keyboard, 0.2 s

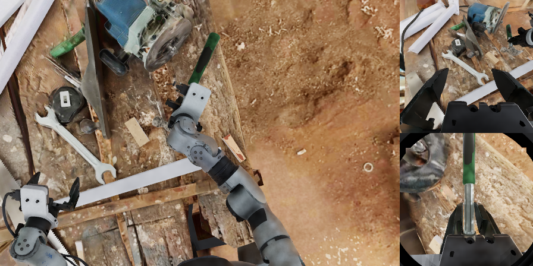R -30 1157 156, 1 82 57, 87 27 -41, 19. L -301 1042 -29, 16 58 80, 99 -8 -14, 82. Camera 1195, 1 100 7, 100 -1 0

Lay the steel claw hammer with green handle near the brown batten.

R> f1 s1 x19
